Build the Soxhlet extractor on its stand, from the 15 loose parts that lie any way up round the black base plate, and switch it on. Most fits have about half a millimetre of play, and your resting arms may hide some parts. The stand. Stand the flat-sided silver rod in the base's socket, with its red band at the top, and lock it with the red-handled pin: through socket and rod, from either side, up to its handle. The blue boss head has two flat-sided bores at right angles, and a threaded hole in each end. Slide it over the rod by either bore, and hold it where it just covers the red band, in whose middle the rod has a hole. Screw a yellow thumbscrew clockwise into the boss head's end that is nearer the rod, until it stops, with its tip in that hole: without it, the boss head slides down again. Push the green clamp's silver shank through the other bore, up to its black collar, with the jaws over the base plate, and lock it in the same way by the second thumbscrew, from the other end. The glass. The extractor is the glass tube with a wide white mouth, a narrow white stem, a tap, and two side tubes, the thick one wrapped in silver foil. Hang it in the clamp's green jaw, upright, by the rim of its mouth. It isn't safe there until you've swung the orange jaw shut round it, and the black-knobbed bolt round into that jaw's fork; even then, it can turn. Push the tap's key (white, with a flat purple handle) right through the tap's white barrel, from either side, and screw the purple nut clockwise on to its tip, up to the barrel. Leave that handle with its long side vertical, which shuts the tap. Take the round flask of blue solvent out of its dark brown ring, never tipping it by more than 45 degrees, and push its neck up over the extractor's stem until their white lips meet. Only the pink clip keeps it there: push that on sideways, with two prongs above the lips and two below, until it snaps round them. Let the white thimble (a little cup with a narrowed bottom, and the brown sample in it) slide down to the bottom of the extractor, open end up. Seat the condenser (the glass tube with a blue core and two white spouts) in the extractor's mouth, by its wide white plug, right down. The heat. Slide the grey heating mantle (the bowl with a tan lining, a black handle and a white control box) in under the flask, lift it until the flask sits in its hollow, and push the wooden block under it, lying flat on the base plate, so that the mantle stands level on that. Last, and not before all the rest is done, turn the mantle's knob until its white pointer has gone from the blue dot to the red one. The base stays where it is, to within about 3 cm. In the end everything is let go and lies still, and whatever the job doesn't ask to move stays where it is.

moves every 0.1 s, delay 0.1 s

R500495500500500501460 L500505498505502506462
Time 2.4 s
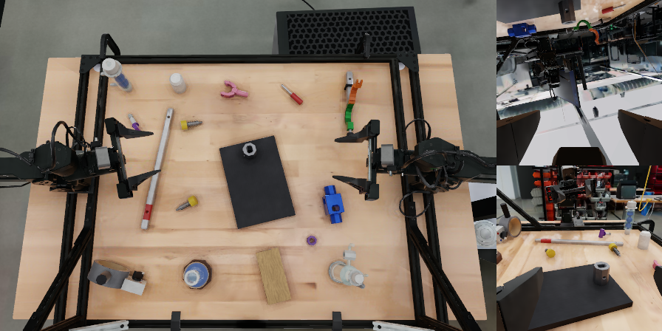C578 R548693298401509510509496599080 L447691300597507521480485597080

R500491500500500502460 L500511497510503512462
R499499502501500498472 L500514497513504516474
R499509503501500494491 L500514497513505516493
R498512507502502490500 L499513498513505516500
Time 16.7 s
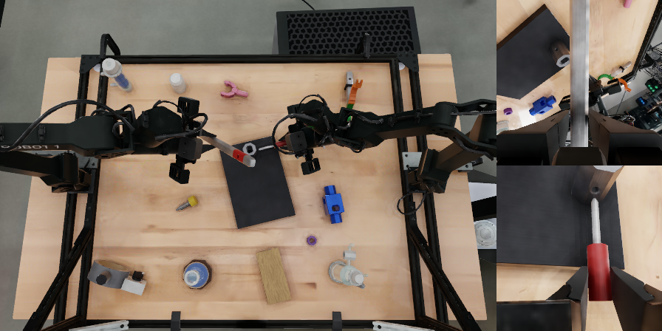C578 R520729316434575506476472593014 L479691307574564518515458589018

L511489503492493490490
L511488503492494490490
L511488502493494490490
L511489503493494490490
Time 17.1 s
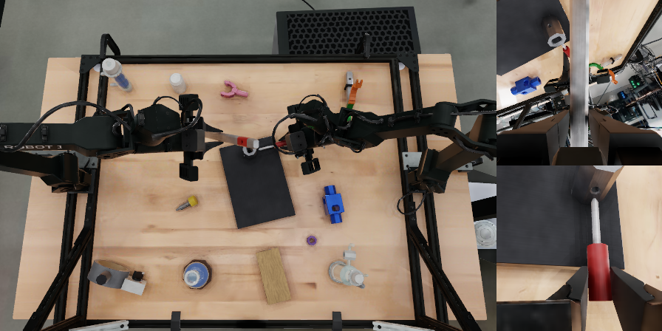C578 R520729316434575506476472593014 L485686308582555519499468595018

L511489502493495489490
L510489502493495490490
L510490503493495491490
L510489503494496491490
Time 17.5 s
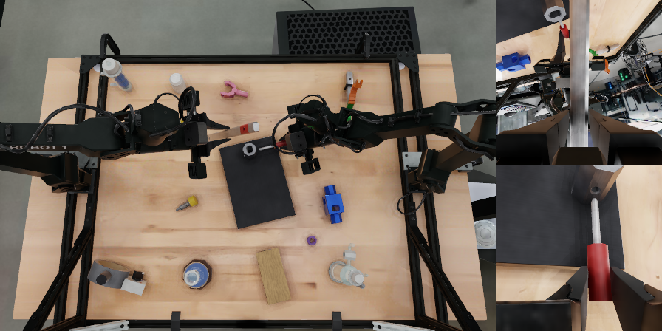C578 R520729316434575506476472593014 L489683308587545521489478597018

L510488502495497491490
L507492501496498493490
L506494501496498494490
L507493501496498493490
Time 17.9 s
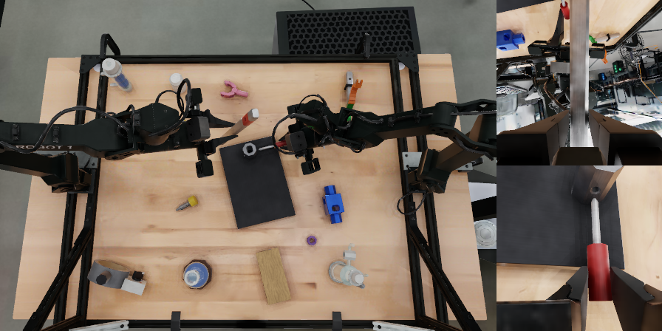C578 R520729316434575506476472593014 L492680309590538521483485597018

L507493502497498493490
L506494501497498494490
L505495501497498495490
L504496501498499496490
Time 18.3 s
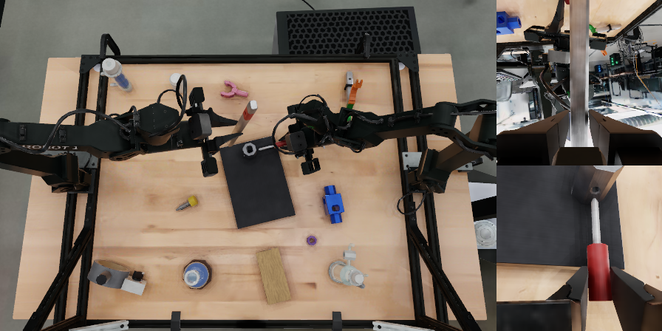C578 R520729316434575506476472593014 L495678309592532522480490597018

L504496501498499496490
L504496501498499496490
L505496501498499496490
L505497501498499496490
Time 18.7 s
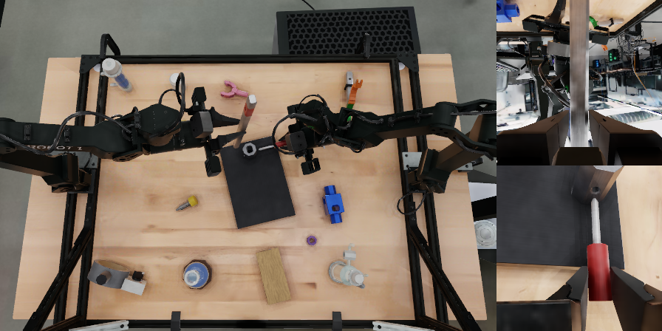C578 R520729316434575506476472593014 L497677310593527523478494597018

L504496501498499495490
L504496500498499495490
L504496501498499495490
L505496501498499495490
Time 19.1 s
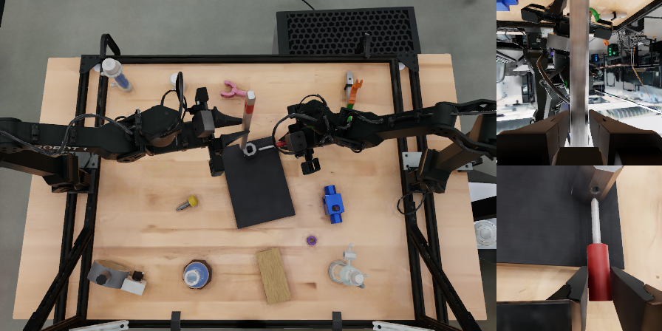C578 R520729316434575506476472593014 L499676310595522523477499597018

L503497500499500497490
L502500501499500498490
L502501500499500498490
L502503500500499498490
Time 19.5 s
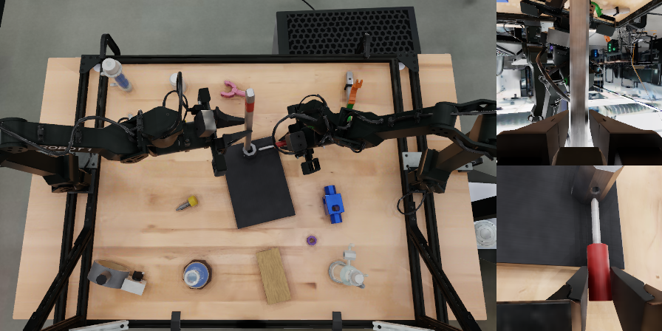C578 R520729316434575506476472593014 L500676310595519523476501597018

hold
hold
hold
hold
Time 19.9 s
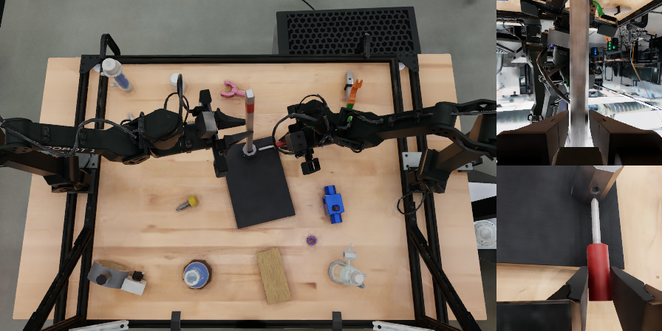C578 R520729316434575506476472593014 L500677310595518524476501597018

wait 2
L500505500
L500511500
L500515500
L500515500
L500513500
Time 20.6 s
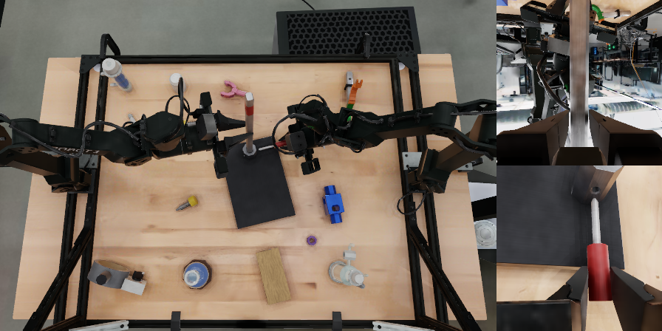C578 R520729316434575506476472593014 L500681310596518524476501597018

L500512500
L500510500
L500509500
L500509500
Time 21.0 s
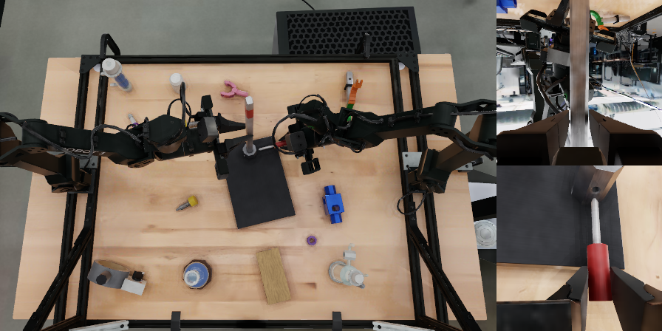C578 R520729316434575506476472593014 L500685310595518524476501597018

L500509500
L500508501
L500507500
L500506500
